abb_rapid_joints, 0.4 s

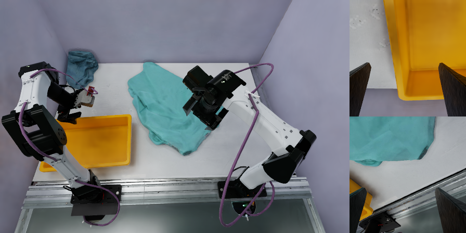R joints 41 88 96 -85 13 81, 223 -114 233, 30 -3 -95, -63 -76 -17, 83. L joints 20 106 96 -87 18 111, 314 400 144, -1 -34 -94, -100 -1 2, 82. Camera -121 -5 853, 50 -3 -86, -3 -100 1
T_ROB_R: MoveAbsJ [40.9,88.0,95.5,-85.2,12.9,80.8], vmax, fine, tool0;
T_ROB_R: g_MoveTo 82.9;
T_ROB_L: MoveAbsJ [20.4,106.3,95.9,-87.1,18.3,111.3], vmax, fine, tool0;
T_ROB_L: g_MoveTo 82.3;

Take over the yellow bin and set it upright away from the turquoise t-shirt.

Stop;
